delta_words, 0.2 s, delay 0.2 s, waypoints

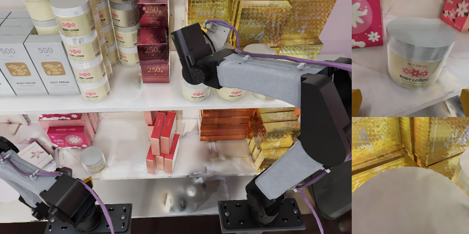R 116 423 617, 41 32 85, 89 5 -45, 90. L -386 918 505, 36 22 90, 93 -11 -35, 92. Camera 567, 0 75 67, 100 0 0

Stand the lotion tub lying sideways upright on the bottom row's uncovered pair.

R right 5 down 13 near 1 tipnear 2 cw 1 tipright 3 close 16 L right 9 down 1 near 1 tipnear 1 tipright 4 open 1
